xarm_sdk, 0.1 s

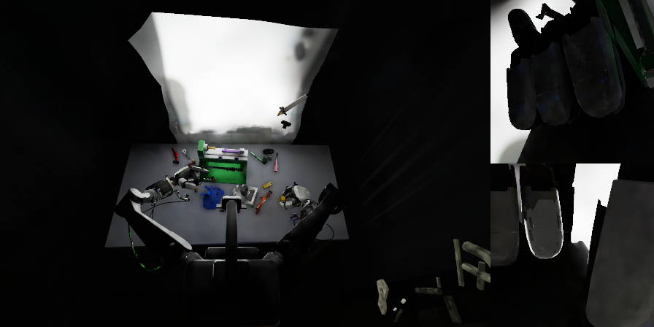R 352 -256 44, 25 90 -34, -96 26 -2, 32, tips 39 103 69, 43 46 74, 26 76 4, 40 74 -8, 53 73 -26. L 395 160 183, -8 -71 70, 84 -42 -33, 89, tips 30 -133 73, 31 -17 78, 20 -73 12, 33 -72 -2, 47 -71 -16. Camera -172 -18 1301, 51 -3 -86, -1 -100 2
right.set_servo_cartesian([352.0, -256.1, 44.5, -177.2, 69.9, -102.7])
right.set_gripper_position(285)
right.move_thumb(39.3, 103.5, 69.0)
right.move_index(42.7, 45.5, 74.4)
right.move_middle(26.0, 75.7, 4.2)
right.move_ring(39.7, 73.7, -8.3)
right.move_little(53.0, 73.2, -26.0)
left.set_servo_cartesian([394.5, 160.4, 183.1, -25.2, 39.4, -133.1])
left.set_gripper_position(808)
left.move_thumb(30.4, -132.7, 73.0)
left.move_index(31.5, -17.5, 77.8)
left.move_middle(19.9, -72.7, 11.9)
left.move_ring(33.3, -71.8, -2.0)
left.move_little(47.3, -71.2, -15.5)

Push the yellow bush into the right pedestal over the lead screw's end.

right.set_servo_cartesian([352.8, -253.8, 38.7, -178.5, 69.6, -104.0])
right.set_gripper_position(338)
right.move_thumb(39.4, 102.7, 68.9)
right.move_index(42.7, 46.0, 74.3)
left.set_servo_cartesian([394.5, 160.4, 183.0, -25.2, 39.4, -133.1])
left.set_gripper_position(849)
left.move_index(31.7, -18.3, 77.7)
